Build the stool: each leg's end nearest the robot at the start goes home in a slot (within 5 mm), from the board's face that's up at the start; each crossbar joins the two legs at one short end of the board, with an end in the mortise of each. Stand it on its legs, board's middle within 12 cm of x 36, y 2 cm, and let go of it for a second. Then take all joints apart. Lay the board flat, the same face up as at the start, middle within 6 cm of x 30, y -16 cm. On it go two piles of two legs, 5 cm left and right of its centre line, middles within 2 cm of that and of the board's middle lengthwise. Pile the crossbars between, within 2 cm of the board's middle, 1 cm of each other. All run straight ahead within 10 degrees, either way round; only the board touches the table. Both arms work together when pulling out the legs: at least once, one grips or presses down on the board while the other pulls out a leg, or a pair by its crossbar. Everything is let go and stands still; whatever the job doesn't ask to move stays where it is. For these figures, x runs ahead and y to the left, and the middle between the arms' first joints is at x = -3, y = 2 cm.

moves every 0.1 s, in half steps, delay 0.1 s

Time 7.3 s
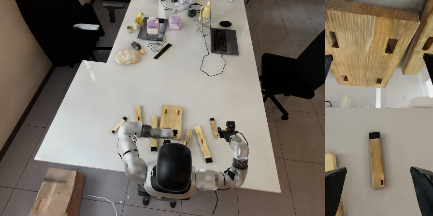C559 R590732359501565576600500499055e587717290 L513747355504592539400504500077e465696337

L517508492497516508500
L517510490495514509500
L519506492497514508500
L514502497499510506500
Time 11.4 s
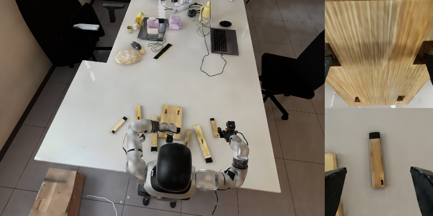C559 R590732359501565576600500499055e587717290 L518760365503594535401499512077e475696339

L500512500
L502508500
L502504500
hold
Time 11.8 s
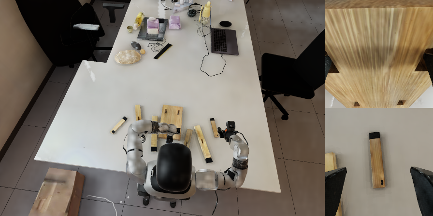C559 R590732359501565576600500499055e587717290 L518761365503593535401499512077e476697339

hold
hold
L502500500500500500487
L502500500500500500487
L500502500500500500490
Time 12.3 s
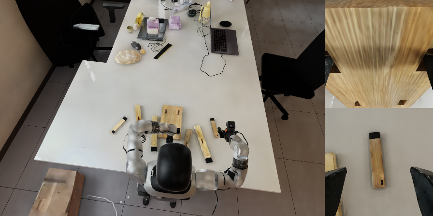C559 R590732359501565576600500499055e587717290 L518761365503593536401499512074e476697339

L500502500500500500490
L500500500500500500491
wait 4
L499500486
L498500476
L497500472
L497500472
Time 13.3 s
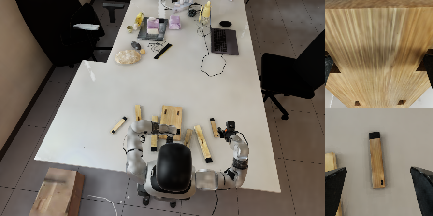C559 R590732359500565576600500499055e587717290 L518761363503593536401499511074e475698339

L498500476
L498500476
L498500478
L496500478
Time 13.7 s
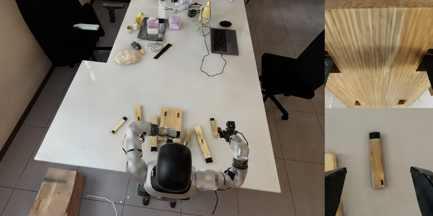C559 R590732359500565576600500499055e587717290 L518761359503593536401499511074e474698339

L496500480
L497500486
L499500492
hold
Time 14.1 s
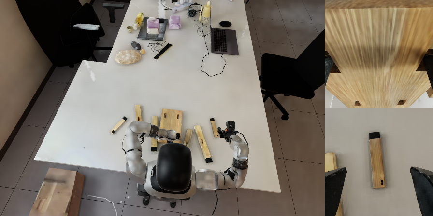C559 R590732359500565576600500499055e587717290 L517761357503593536401499511074e473698339

hold
L500492498498500500514
L500484496
L500452498
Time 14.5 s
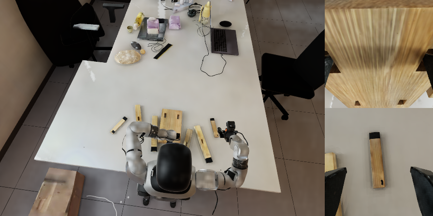C559 R590732359500565576600500499055e587717290 L517761357503593536401499511075e473698339

L502424500
L502440500
L503472494
L504492496
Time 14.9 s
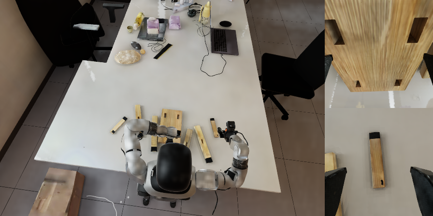C559 R590732359500565576600500499055e587717290 L517752357503593536401498511077e472693339

L502494500
L502494500
L502494502
L502494500
L500496502
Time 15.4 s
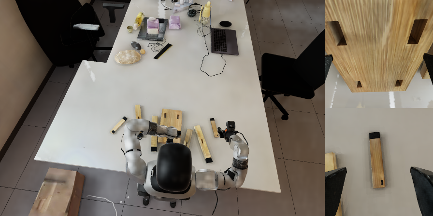C559 R590732359500565576600500499055e587717290 L517752357503593536401499511077e472693339

hold
hold
hold
hold
R485508491498494500511 L470500501500500500473
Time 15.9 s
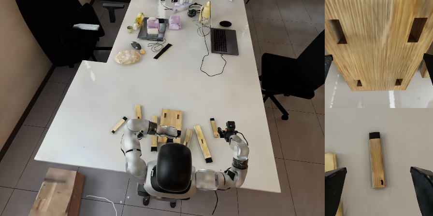C559 R590732359500565576600500499055e587717290 L517751357503593536401499511077e471692339

R468514481496490500511 L440500504502498500473
R457518476494486501506 L426502502502500500484
R455518474494486501500e498506482 L425508496
R457520472492486499500e502502478 L423508496500504502500
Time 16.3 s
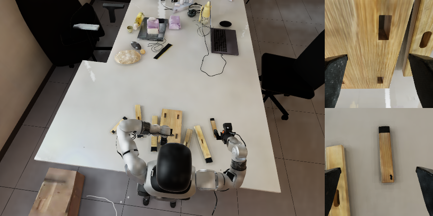C559 R584735356496567574600500505065e586719289 L506751358503593537400500509050e461690336

R453518475492486501500 L425508498
R449518477494484501500 L427510495500502502500
R451522473492484501500e498504484 L425510496
R457520472492486499500e504496479 L423510496500500502500
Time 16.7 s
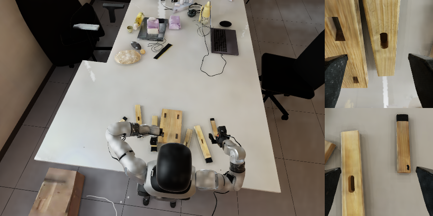C559 R577737352491570571599500512065e586720287 L494750359502592538400499507050e451688330

R451520473492484501500 L423510496
R449520475492484501500 L421512494500502502500
R451520475492486501500 L421512496
R451522471492486499500e510484477 L421512496
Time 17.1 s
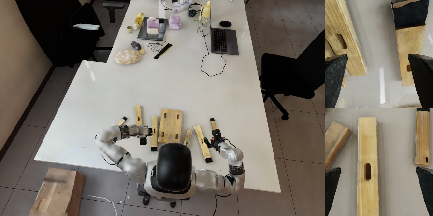C559 R570740348486572568598500520065e586720284 L480750360502592540400500506050e443685322

R448526467490484501500e513478472 L419512496498502502500
R449522473492484501500 L419512496
R447520477494486503500 L417512496
R451522473492486501500 L415512497498500502500
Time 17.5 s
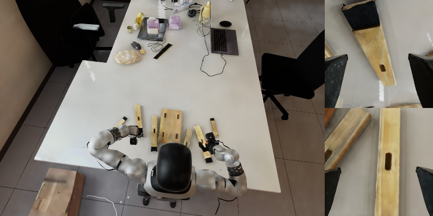C559 R563744343482576563596499528065e587717281 L467750360503591541400500507050e438683314

R453522471490486501500e511478493 L415514495
R451524469490486501500e514474495 L413514495498498502500
R453524471490486499500 L413512497
R451522473492488503500 L415512497496496504500
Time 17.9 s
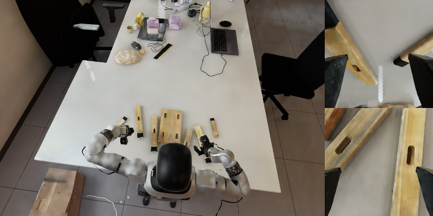C559 R555747339479578558593498536065e589715281 L454751361504591542400501507050e436682309

R468516479492492501500 L439512494496496504500
R474516481494494501500 L449512491
R474514483494494501500 L453512491
R476514482494494501500e504492504 L451510491
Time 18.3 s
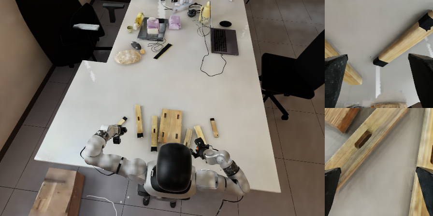C559 R549749336476580555591499542065e589715282 L443751362503591542400501506050e435682307

R480510486494494503500e507488505 L457510492
R482510486494496503500 L463510492
R485508489 L467512489
R489508491498498500500 L471512489
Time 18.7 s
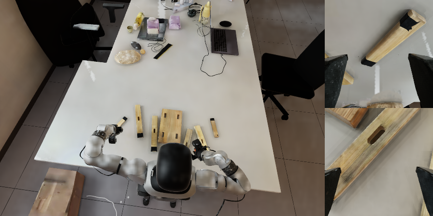C559 R547750334474581553590500544065e589714283 L439751362503591542400500505050e435682306

R487508491496496500500 L471512489
R487508491 L469510491498496502500
R489508491 L473512491
R491508489e504490500 L479510490
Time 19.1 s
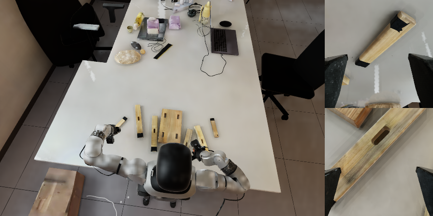C559 R545751334474581552589499546065e589715284 L436751362503590543400501505050e435682306

R493504493e506488499 L485510489
R498502496 L489510489
R498502498 L489510489
L489510489494498503500
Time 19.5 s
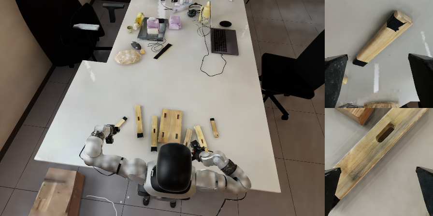C559 R544751333473582551589500546065e590713284 L435751362503590543400501505050e435682306

L491508493
L493504495
L500504498
hold
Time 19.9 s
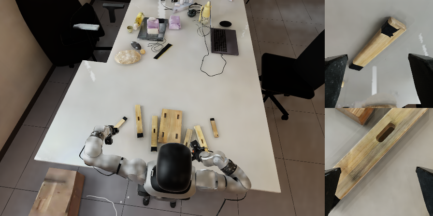C559 R544752333473582551589500546065e590713284 L434752361501591541400500504050e435683306

hold
hold
hold
R495508509500512500500 L506506516500516500494
R490514517500526500500 L509512533500532500494
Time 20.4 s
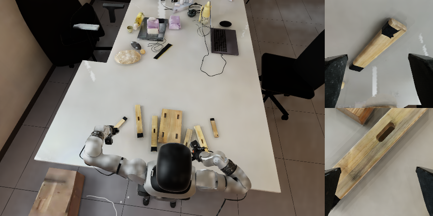C559 R545752333474582551589500545065e589714284 L434752361502591541400500505049e435683307

R484518522498536500500 L511516545502542502500
R482522516496538502500 L503512548502544502500
R484522516496538500500 L501512546502542504500
R486522518498540500500e467538528 L505512548502544502500
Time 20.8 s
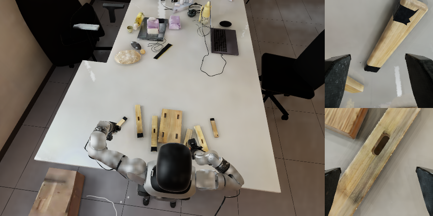C559 R542755337486582556597501523065e584722289 L438756369514591538406501533045e438687316

R490522519498536498500e468530525 L496512543502538504500
R490524517498534498500 L498514542504536502500
R491516511500520500500 L493506527504522504500
R495516509502512500500 L488508519504512504500
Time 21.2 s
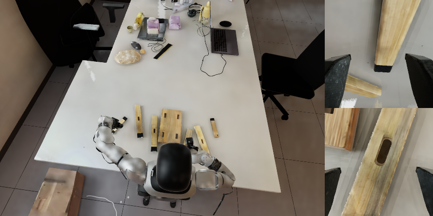C559 R540759340497583556600501503065e579727292 L440760376523591534415502553045e443693323

R499516508502508498500 L489512511502506502500
R495518507502506500500 L493516511502506502500
R494516505 L491510509
R496514502 L490508505
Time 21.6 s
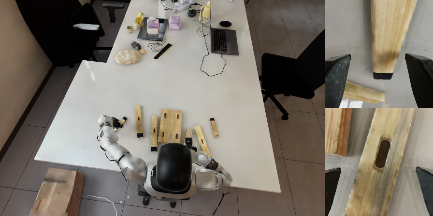C559 R540762341502583556600499499065e577729291 L439763377524591533417502556045e446698326

R494512503 L492510505
R492512501e502498502 L495508507
R492512501e502498502 L497510506
R492508501 L493504507
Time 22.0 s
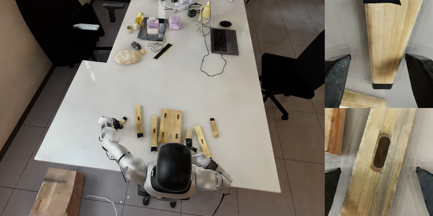C559 R541765341502582556600499498065e577729290 L439766377524591533418501557045e447701326

R492502503 L494502503
R494498501 L496504500
R494498501 L496504498
R494498501 L496504498
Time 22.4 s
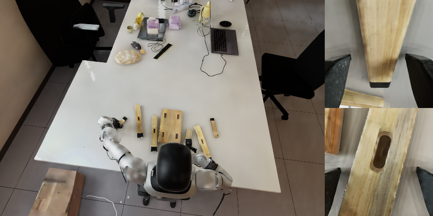C559 R540766341502582557600499498065e577729290 L439766377524591534418501557045e447702326

R494498501 L496504498
R494498501 L496504498
R496498500 L496504498e502492504
L498504496e502492504
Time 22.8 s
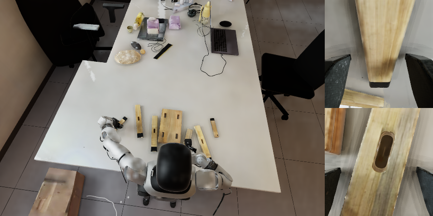C559 R540766341501582557600500499065e577729290 L439766378524591535418501557045e448702327

L498504496
L498504496
L496504496
L496502496
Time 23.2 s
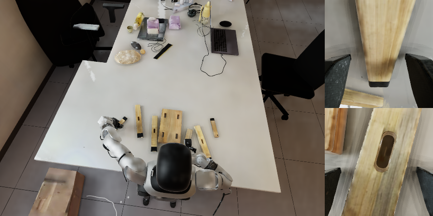C559 R540766341501582557600500499065e577729290 L439766378524591535417500556045e448701327

L496502496
R500498500500500500460 L498502498500500502460
R500498500500500500460 L500500500500500500460
R500500500500500500460 L496500500500500502468
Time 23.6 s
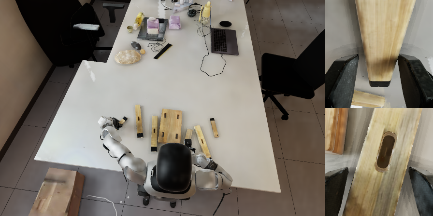C559 R540766341501582557600500499043e577729291 L439766378525590535418501557028e448701327

R500502500498500500467 L494500499500498502475
R500500500498500500467 L494498499500498502475
R500500500498500500467 L494496499498498502475
L494478497
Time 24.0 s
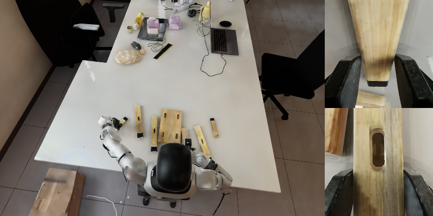C559 R540766341501582557600500500035e577729291 L439766378525590535418501557025e447700327

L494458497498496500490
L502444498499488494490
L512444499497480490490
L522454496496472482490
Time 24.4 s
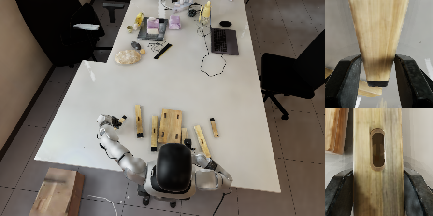C559 R540766341500582557600500500035e577729291 L439759377524590535415502553025e445694326

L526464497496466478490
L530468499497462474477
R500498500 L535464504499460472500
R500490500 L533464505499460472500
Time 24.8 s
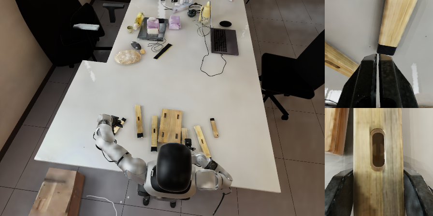C559 R540765341500582557600500500035e577729291 L442754376526589537407513534000e443689323

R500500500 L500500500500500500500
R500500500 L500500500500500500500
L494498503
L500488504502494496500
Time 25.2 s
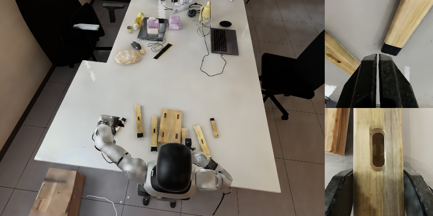C559 R540765341500583556600500499035e577729291 L443754375527589537405517527000e443688322

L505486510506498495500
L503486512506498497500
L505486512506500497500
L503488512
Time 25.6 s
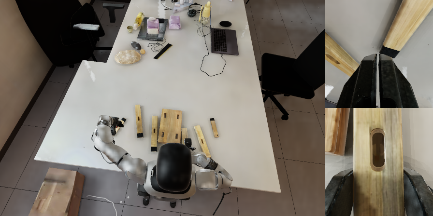C559 R540765341500582557600500499035e577729291 L443754374526589537405518525000e442687322

L503490508
L501492506
L500494504
hold
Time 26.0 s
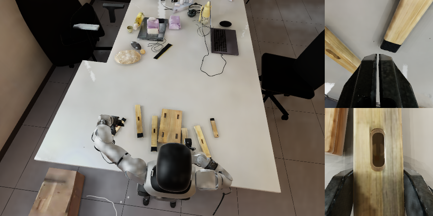C559 R540765341501582557600500499035e577729291 L444752376527588538405518526000e442686321

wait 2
L490496479501490508540
L479492456503482514540
L488496459501486510535
L506504461499492508515
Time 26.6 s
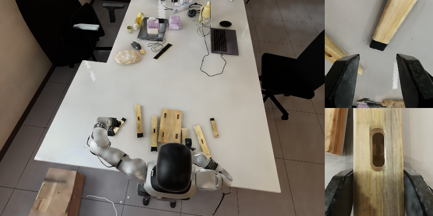C559 R540765341501582557600500499035e577729291 L440751372519588543402512518035e439684316

L498502464499490510500
L492498459499486510500
L499500474499492506500
L504500479499496506500
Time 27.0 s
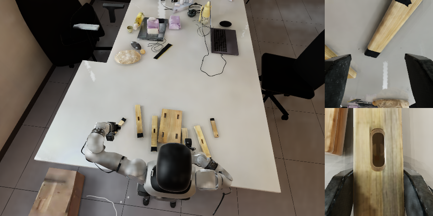C559 R540765341501582557600500499035e577729291 L438750365511589544401507511044e436682309

L500500480499496506500
L498500478497494506500
L500502480496494504500
L500502482498496504500
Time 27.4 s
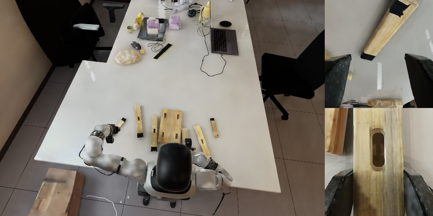C559 R540765341501582557600500499035e577729291 L437749362505589544400503506044e435681305

L498500482498496504500
L498500484498496504500
L501500488
L505502491
